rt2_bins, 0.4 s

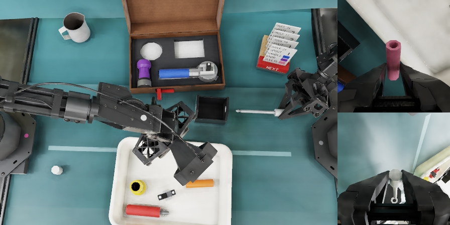R 76 -289 48, -48 51 -71, -81 4 58, 17. L -7 1 97, 6 -16 -99, -71 69 -16, 18. Camera -159 -11 792, 30 3 -95, 2 -100 -2

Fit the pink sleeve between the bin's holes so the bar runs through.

0 128 128 128 128 128 128 255 137 127 133 130 149 231 255
